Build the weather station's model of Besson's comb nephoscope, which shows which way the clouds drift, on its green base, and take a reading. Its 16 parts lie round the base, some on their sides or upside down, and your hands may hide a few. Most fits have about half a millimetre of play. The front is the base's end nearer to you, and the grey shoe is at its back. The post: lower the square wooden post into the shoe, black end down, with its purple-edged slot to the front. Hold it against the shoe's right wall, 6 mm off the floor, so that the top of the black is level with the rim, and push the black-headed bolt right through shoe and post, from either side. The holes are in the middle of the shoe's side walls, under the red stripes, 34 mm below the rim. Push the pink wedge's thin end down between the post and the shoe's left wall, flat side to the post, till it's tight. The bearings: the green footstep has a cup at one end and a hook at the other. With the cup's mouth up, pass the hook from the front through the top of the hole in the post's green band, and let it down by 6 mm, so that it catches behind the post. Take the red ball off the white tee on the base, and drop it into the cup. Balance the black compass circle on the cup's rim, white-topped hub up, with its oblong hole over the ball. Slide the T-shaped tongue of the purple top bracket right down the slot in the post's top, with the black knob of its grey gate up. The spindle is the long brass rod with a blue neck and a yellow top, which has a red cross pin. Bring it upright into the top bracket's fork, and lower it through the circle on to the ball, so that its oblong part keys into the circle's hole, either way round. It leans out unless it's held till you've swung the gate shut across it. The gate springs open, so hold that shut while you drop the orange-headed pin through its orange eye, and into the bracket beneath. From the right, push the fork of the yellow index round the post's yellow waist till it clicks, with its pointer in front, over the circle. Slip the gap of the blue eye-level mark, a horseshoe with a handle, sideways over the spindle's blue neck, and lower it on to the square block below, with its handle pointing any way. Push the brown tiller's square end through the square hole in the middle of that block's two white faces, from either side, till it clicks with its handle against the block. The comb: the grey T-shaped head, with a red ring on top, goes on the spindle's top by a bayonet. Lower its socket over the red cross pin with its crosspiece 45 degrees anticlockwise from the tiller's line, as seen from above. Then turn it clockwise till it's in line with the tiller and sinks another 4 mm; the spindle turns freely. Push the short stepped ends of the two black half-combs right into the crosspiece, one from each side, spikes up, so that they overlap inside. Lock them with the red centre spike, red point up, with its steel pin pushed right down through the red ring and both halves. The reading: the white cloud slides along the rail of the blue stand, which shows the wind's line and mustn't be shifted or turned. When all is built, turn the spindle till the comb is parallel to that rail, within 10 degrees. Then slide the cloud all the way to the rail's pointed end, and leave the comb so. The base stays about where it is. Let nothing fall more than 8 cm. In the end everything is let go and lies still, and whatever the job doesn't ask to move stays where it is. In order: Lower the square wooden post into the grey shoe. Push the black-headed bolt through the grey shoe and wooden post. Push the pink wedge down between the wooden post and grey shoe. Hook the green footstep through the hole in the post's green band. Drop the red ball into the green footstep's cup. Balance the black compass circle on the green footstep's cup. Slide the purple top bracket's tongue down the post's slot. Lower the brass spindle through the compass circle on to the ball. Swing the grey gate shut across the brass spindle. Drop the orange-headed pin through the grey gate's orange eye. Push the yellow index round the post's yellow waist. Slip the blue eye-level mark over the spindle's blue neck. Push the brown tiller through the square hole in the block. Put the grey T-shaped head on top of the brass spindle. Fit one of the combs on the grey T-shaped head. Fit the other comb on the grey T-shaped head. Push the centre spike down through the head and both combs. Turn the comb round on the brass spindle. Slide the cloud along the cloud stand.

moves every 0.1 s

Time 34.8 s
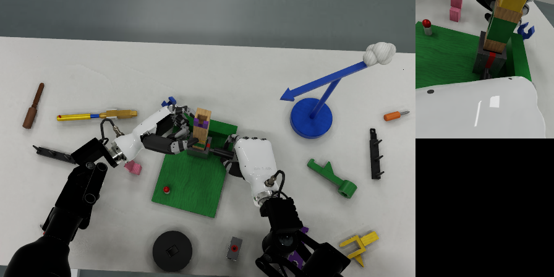C572 R511731315422557527518478596017e579694226 L498704318591465477526504596026e432682247

R494499498 L502500498
R494499498 L502500498
R494499498 L502500499
R494499498 L502500499
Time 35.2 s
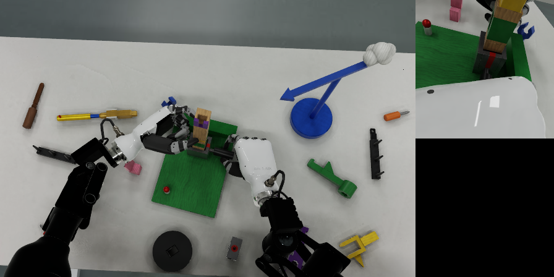C572 R511731315422557527518478596017e579694226 L498704318591465477527504596026e432682247

R494499498 L502500498
R496499499497498502490 L502499499499500499490
R498500499493497502490 L501498500499500498490
R500500499492497502490 L500497500499500497490
